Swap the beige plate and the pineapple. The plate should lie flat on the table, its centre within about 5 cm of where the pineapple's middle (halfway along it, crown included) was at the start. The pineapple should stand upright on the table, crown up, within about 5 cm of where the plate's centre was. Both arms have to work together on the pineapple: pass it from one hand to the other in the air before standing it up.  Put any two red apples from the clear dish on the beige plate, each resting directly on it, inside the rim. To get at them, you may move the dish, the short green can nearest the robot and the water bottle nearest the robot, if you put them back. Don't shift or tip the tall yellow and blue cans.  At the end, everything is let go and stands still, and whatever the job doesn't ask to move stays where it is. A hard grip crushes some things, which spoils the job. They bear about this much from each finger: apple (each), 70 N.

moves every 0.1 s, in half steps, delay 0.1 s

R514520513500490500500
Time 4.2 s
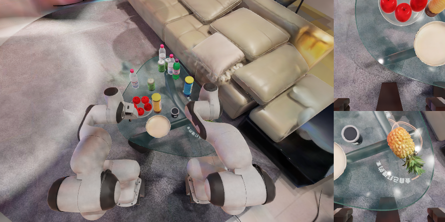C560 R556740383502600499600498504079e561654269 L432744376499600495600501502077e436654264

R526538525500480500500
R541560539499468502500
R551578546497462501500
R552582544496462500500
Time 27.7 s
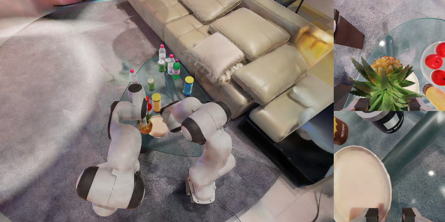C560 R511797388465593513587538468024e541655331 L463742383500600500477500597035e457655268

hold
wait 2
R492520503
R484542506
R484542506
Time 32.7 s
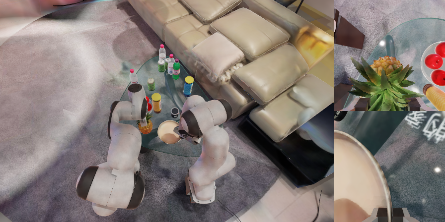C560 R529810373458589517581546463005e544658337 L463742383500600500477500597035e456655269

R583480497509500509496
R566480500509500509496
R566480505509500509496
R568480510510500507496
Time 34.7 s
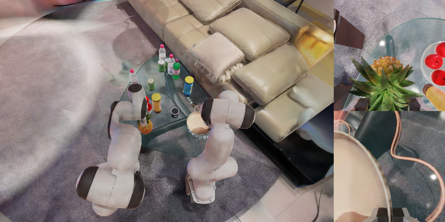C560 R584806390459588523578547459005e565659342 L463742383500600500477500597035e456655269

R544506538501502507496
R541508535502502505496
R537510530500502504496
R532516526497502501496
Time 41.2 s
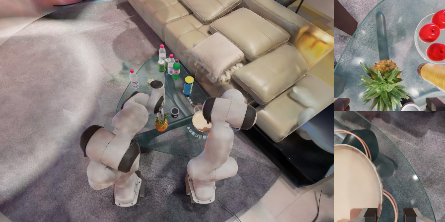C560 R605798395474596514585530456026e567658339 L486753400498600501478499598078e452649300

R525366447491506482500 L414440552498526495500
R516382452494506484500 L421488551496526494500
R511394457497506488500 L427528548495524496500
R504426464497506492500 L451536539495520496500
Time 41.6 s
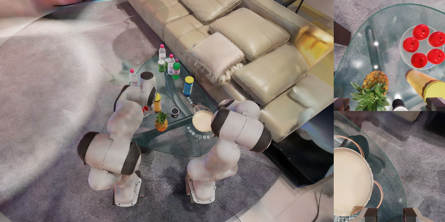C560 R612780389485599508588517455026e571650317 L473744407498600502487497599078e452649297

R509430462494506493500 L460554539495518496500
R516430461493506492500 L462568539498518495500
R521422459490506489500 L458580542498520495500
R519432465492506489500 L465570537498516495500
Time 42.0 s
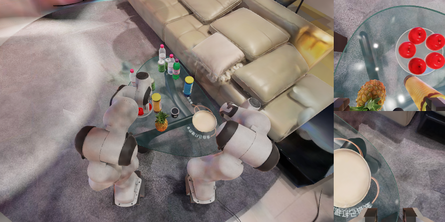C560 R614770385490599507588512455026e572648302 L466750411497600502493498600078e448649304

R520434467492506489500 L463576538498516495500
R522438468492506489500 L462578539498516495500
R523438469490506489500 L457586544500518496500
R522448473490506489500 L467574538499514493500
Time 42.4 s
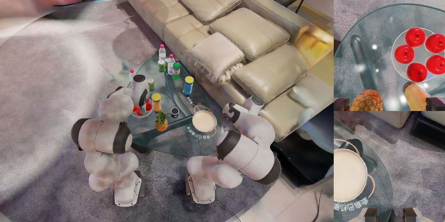C560 R617762382494600505589508454026e571648292 L460760415497600502499498600078e441649313

R520454476491506491500 L466578539499514493500
R517462477491506491500 L464582543499514493500
R517464477491506491500 L461584546500516496500
R516470479491506491500 L469572543499512493500
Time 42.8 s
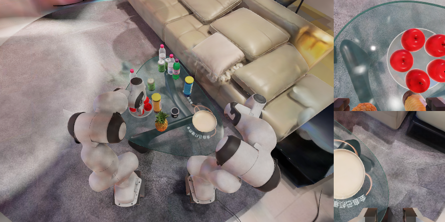C560 R618757380496600504589505454026e569649287 L454770418497600502505498600078e434652322

R515476483493506492500 L475568544499510493500
R512482484492506494500 L480560543501510494500
R511486485492506494500 L482554543500510496500
R511488485492506494500 L484550539500508496500
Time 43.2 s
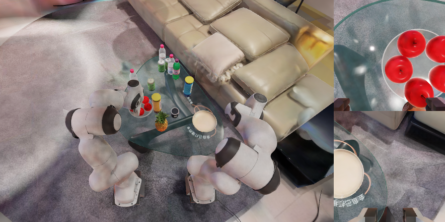C560 R619755380497600503589504454026e569649286 L449778421499600502509498600078e428655330

R511488485494506495500 L488544534499508497500
R510488489495504496500 L493536530499506497500
R506490492 L495532529501506498500
R502494496 L494530528501506498500
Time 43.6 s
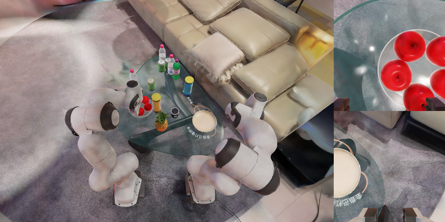C560 R620754378499600501588501452026e568649285 L447782424499600502511498599078e425658335

L494530528501506498500
L492532527
L492532527502506496500
L493530525
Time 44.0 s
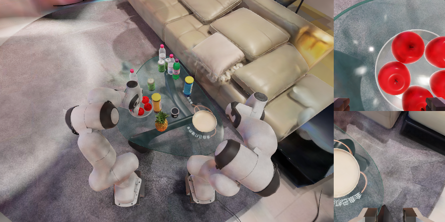C560 R620753378500600500588500452026e568649284 L446784425499600502512498599078e424659337

L494524522
L497520521
L498518519
L498516519
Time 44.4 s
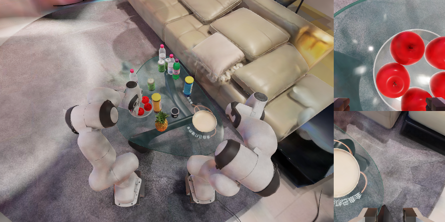C560 R620753378500600500588500452026e568649284 L446786425500600502512498599078e423660338

L498516519
L498516514
L499512511
L499508506
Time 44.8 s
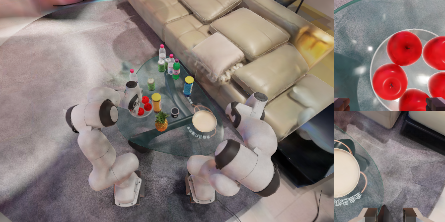C560 R620753378500600500588500452026e568649284 L446787427500600503514497599078e422661340

hold
hold
L501494498
L499494497
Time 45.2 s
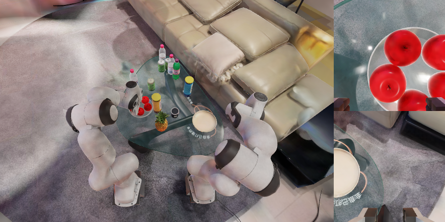C560 R620753378500600500588500452026e568649284 L446788428501600503515497599078e422662341

L499494497
L499496497
L499496497
L499496497
L499496497
L499496497
L499520497
L499546497
L498562499
L503574499
L506574501499494497500
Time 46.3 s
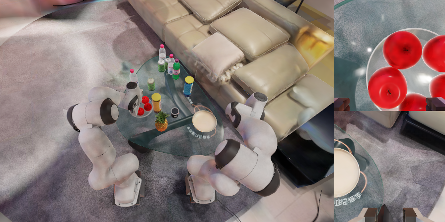C560 R620753378500600500588500452026e568649284 L445792428499600503517497599078e422663343

L507568503499494497500
L508550506499494497500
L507542510499494497500
L506538511499494497500
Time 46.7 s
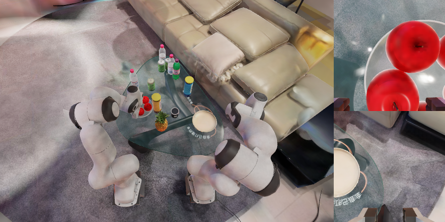C560 R620753378500600500588500452026e568649284 L445799427500600503517498599078e421667348

L506536511
L506532511
L507532510
L507534510
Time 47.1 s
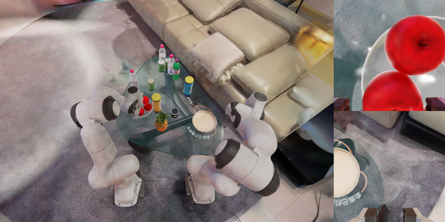C560 R620753378500600500588500452026e568649284 L445802427500600502517498599078e421669350

L505534509
L505536509
L505530509501494498500
L505524509501494498500
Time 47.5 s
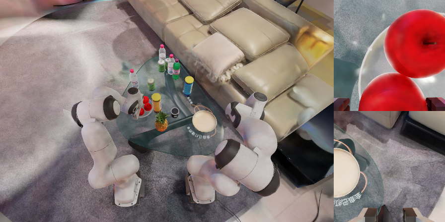C560 R620753378500600500588500452026e568649284 L445805427500600502517498599078e421670351

L505518509
L506516507
L506514507
L506514507
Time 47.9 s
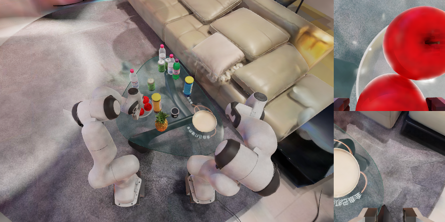C560 R620753378500600500588500452026e568649284 L445806428500600502516498599078e421671352

L505510504500496500495
L503506504500498500495
L501502503500500500493
L500500500500500500493
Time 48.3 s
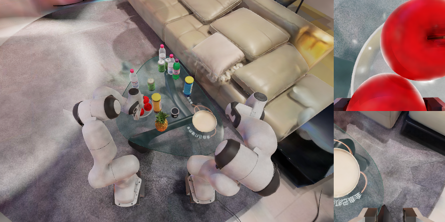C560 R620753378500600500588500452026e568649284 L446808428501600502514498599070e421672354

L498498499500500500493
L498498499500500500493
L498498499500500500495
L498498499500500500495
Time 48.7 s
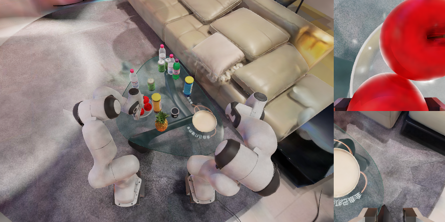C560 R620753378500600500588500452026e568649284 L446808428501600502514498599067e421672354

L498498499500500500506
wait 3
L498472499
L498446499
L503416499
L505394494497504501500
L514380484496510503500
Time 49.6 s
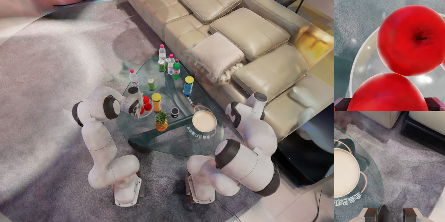C560 R620753378500600500588500452026e568649284 L446803430501600504513496599067e421670351

L520374476494512504500
L533362467492516503500
L543352460492520503500
L551344458491524505500
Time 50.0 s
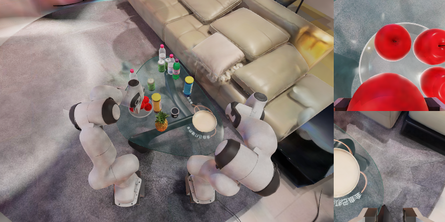C560 R620753378500600500588500452026e568649284 L450786432501600503516497599067e424662342

L552342454491526505500
L566348458491528505500
L578356466491530505500
L585390474492530503500
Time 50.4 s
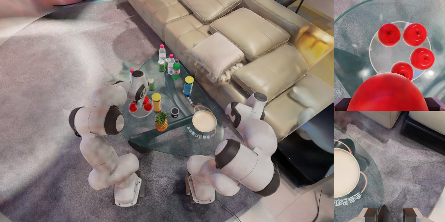C560 R620753378500600500588500452026e568649284 L459764429499600501527499596067e432654330

L591422481491528500500
L593446486490526498500
L569470488490520498500
L571484494490520498500
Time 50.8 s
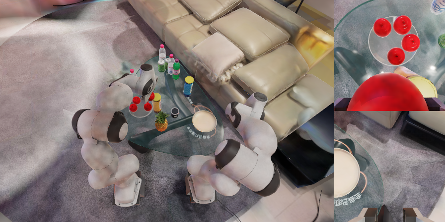C560 R620753378500600500588500452026e568649284 L472751428497600501538500593067e437652324

L580496500490522498500
L593504504490524498500
L577506505490520498500
L579514506490518498500
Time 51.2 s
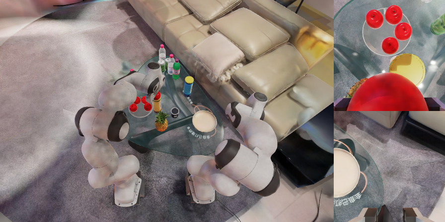C560 R620753378500600500588500452026e568649284 L483750428498600500546501589067e438653327

L582520510492518498500
L592524512492518498500
L578520508492514498500
L581524507491514500500
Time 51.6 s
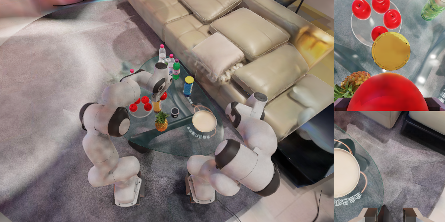C560 R620753378500600500588500452026e568649284 L494752430499600499554501584067e438657334

L581526507493514501500
L589530508495516502500
L574526506496512500500
L575530504494512499500
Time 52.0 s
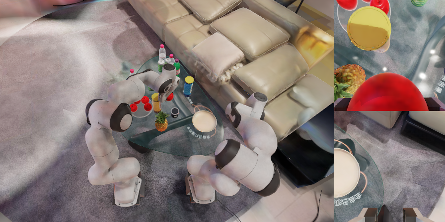C560 R620753378500600500588500452026e568649284 L504756431499600499559501581067e440660341

L577532505496514500500
L584536504496516500500
L572528503495512502500
L575532500496512500500
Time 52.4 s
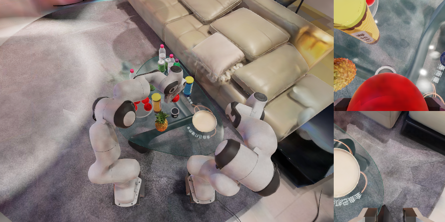C560 R620753378500600500588500452026e568649284 L516762431500600498565501576067e443666348

L576534498497512501500
L583538497497514501500
L570530497497512501500
L573534495497512501500
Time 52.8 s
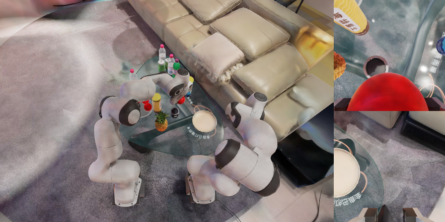C560 R620753378500600500588500452026e568649284 L527767430500600498570501571067e448671353

L573538495500512500500
L581544492500514500500
L570534493500512500500
L572538492501512498500
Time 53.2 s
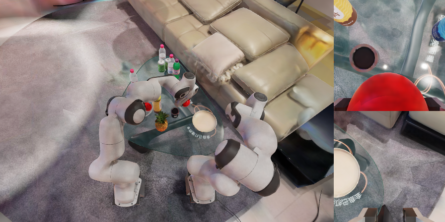C560 R620753378500600500588500452026e568649284 L536774428500600498574502567067e453677356

L575542491501512498500
L580546489502512496500
L567538489501510498500
L570540487502510496500
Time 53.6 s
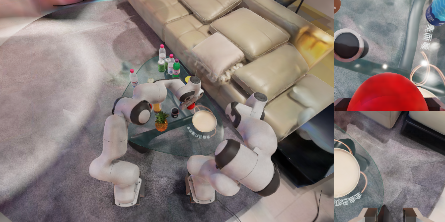C560 R620753378500600500588500452026e568649284 L546781426500600498578501562067e459683359

L572542487504512497500
L579546486504512497500
L567536489503510499500
L571540489502510496500
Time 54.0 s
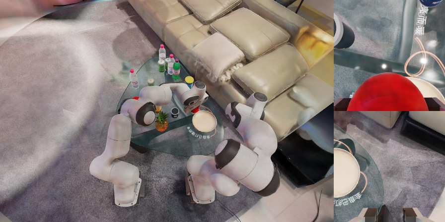C560 R620753378500600500588500452026e568649284 L555788423500600499582500558067e465689361

L574542488502510496500
L565538493502510496500
L561536493504510497500
L555534495504508497500
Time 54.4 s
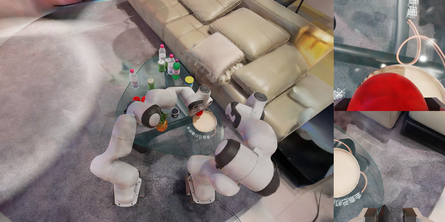C560 R620753378500600500588500452026e568649284 L562794420501600500584499554067e470694361

L549532499502508496500
L545530499501506498500
L534518503
L526516506
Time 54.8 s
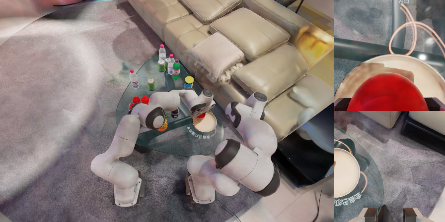C560 R620753378500600500588500452026e568649284 L568801418501600501586499551067e475700361

L522514506
L517514506
L517510506
L516510503
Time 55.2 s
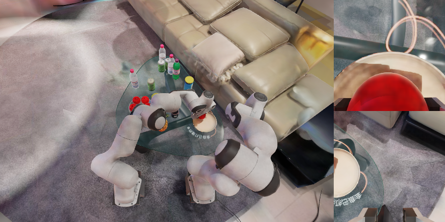C560 R620753378500600500588500452026e568649284 L570805418501600500586499551067e477703362

L516508503
L516510503
L516510503
L515506505
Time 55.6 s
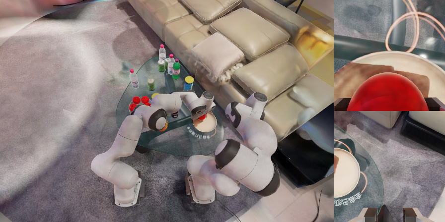C560 R620753378500600500588500452026e568649284 L570807418501600500586499551067e477705362

L514500504
L514500504
L514500502
L514500502
L513500501
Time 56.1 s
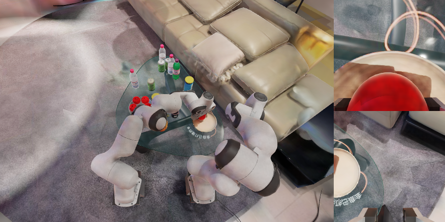C560 R620753378500600500588500452026e568649284 L570808419501600501586499551067e478706362

L513500501501504498514
L508500502501504498511
L504500500501504498509
hold
